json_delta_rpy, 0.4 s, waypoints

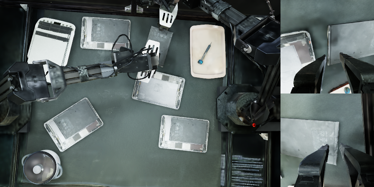R 342 -146 28, -22 18 -96, 94 -24 -26, 18. L 190 -109 32, 25 -18 -95, 93 -24 28, 23. Camera 6 -12 840, 7 -6 -100, 0 -100 6

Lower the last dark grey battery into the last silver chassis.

{"right": {"position": {"x": -1.9, "y": -4.8, "z": -11.6}, "rotation": {"roll": -1.3, "pitch": 1.1, "yaw": 0.0}, "grip": 0.31}, "left": {"position": {"x": -0.7, "y": 2.0, "z": -12.7}, "rotation": {"roll": 0.6, "pitch": 0.3, "yaw": -0.5}, "grip": 0.36}}
